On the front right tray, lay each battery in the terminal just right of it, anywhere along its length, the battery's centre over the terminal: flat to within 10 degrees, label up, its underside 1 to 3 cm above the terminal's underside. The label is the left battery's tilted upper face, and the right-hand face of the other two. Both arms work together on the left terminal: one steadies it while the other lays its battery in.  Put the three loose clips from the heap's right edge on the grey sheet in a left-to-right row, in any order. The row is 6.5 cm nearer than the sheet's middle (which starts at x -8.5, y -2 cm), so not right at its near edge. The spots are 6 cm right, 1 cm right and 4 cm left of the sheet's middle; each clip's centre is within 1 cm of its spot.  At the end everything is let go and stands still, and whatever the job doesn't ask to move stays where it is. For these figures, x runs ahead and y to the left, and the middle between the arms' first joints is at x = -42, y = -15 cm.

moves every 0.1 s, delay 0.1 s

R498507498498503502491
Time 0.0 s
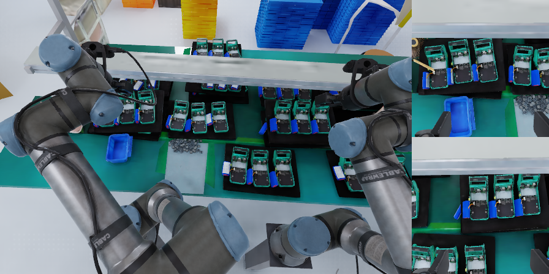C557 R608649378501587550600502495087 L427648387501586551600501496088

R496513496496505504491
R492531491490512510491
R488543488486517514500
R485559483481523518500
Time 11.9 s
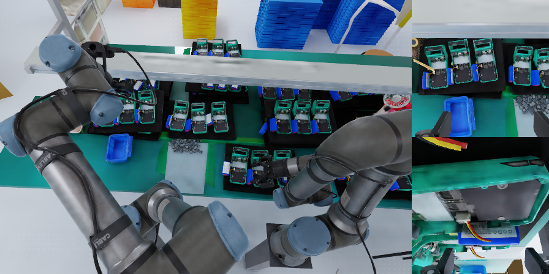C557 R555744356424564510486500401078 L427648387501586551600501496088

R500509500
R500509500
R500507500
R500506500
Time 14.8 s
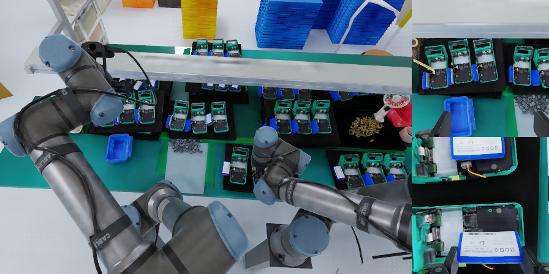C557 R567741357529596499493501400068 L427648387501586551600501496088

R509500501499498475490
R506500501499499483490
R502500500499500493490
hold
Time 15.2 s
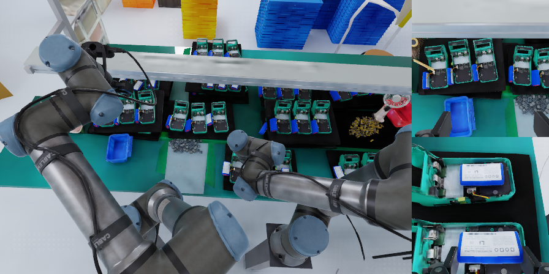C557 R570741357552586498495501400068 L427648387501586551600501496088

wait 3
R500501500500500499490
R500502500500500498490
R501504501500500495490
R501505501500500494490
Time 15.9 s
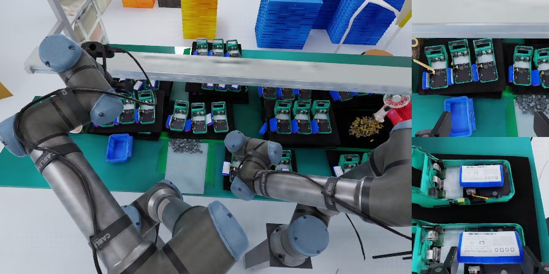C557 R570742357554584498495501400068 L427648387501586551600501496088

R500506501499500493490
R500506500499499494490
R500506500499499494490
R501506500500499494490
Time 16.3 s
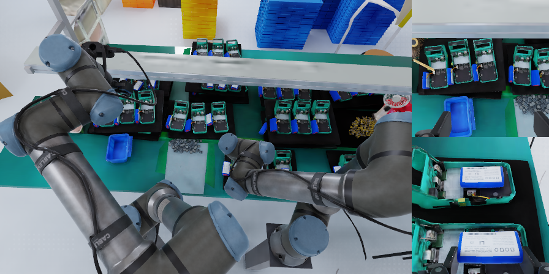C557 R570744357560580497496500400068 L427648387501586551600501496088

R500506500500500495490
R500506500500500497490
R500505500
R500504501
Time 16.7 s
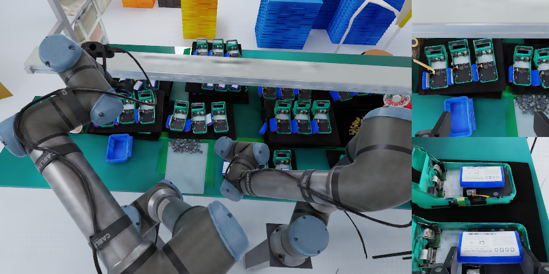C557 R570747357564577497496500400068 L427648387501586551600501496088

R501502500500500499514
R501501500500500499510
R500500500500500500510
R500500500500500500507
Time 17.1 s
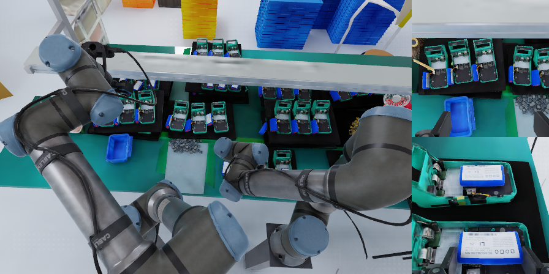C557 R570747357564576497496500400079 L427648387501586551600501496088

hold
hold
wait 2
R500495500 L505505499499498499491
R500490501 L511510498498496498491
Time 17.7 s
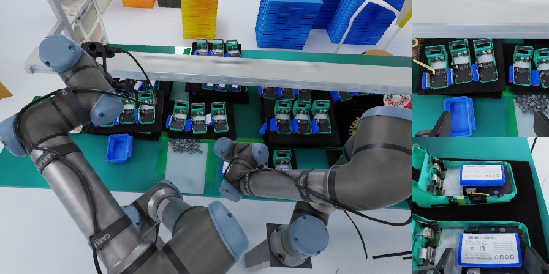C557 R570747357565576497496500400078 L427648387501586551600501497087

R496483506501501508460 L524523495496491496492
R492480510501501514460 L534532493494487495500
R486480519503502527460 L546543491491482493500
R482483524503503534460 L552547491490480492500
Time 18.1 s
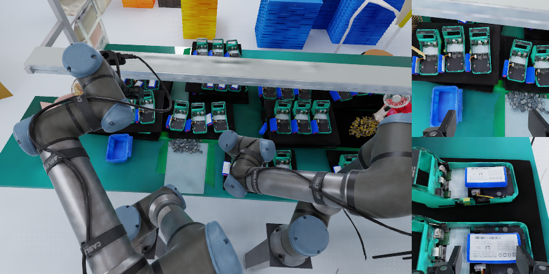C557 R567740360551586498495501400046 L439658385499590545599495512079

R478486531504504543460 L555551490490479491500
R476488533504504546461 L555552490490479491500
R476490534505504547475 L555552489490478491500
R476489534505504547491 L556552490490478491500
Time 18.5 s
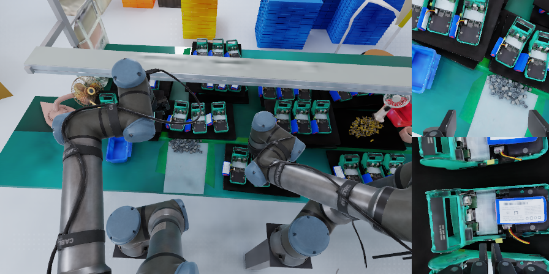C557 R558735373496600503488502401000 L459677381499595532591487540079

R479490530504503542500 L555551489490479491500
R481491527503503538500 L555551490490479491500
R487494519502502526500 L555552489489479491500
R492496513501501518500 L556552490489479491500
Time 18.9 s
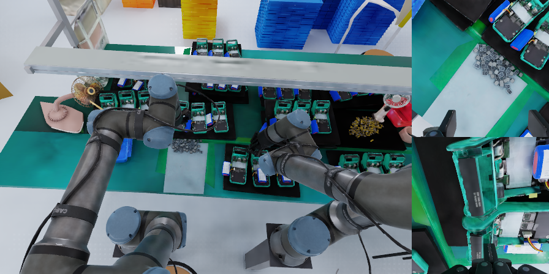C557 R551732383449586509484500401000 L479696377503598520574485565079

R497498505501500508500 L556552489489479491500
R499500502500500503500 L556551489490479492500
L556551489490478492500
L556551489490479491500
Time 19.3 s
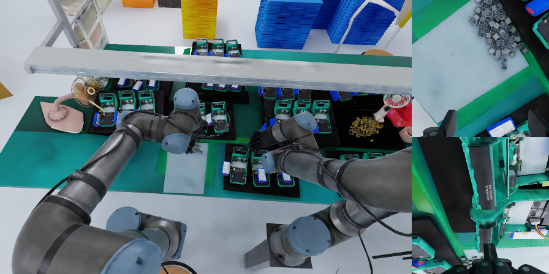C557 R550732384444582509484500401000 L500715373510599508552488584079

L556552489490478491500
L556552489490479491500
L550547490490481492500
L545542491491483493500
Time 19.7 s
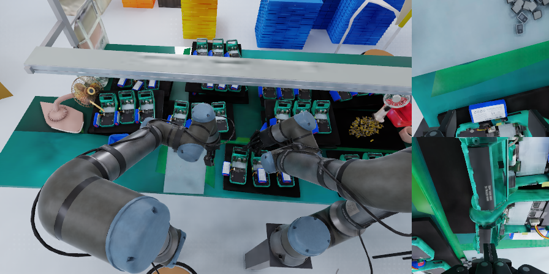C557 R550732384444582509484500401000 L520734369520598500527495596079

L531529494494488495500
L522520495496492497500
L509508498498497498500
L504504498
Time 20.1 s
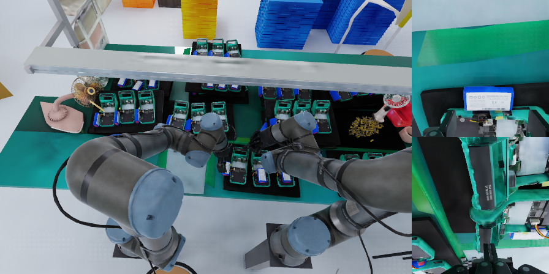C557 R550732384444582509484500401000 L530742367525597496515500599079

hold
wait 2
R500501500 L500502500
R500502500 L501504500
R500504500 L502507499500501500500
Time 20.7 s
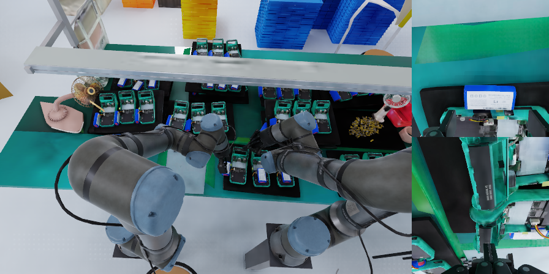C557 R550732384444582509484500401000 L530742367526597496515500599079

R500507500500501500500 L503509499
R500509500 L502510499500502500500
R500510500 L502511499
R500508500 L501510499
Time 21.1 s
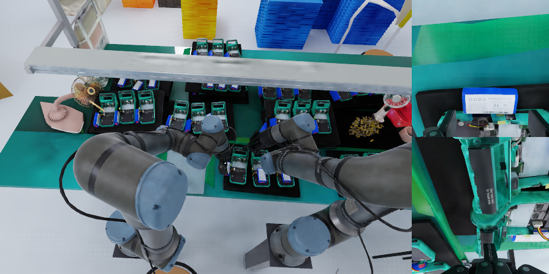C557 R550734385444582510483500402000 L530746367526597496517500599079

R500507499 L501510499
R500505499 L500510500
R500504499 L500510500
R500503500 L500510499
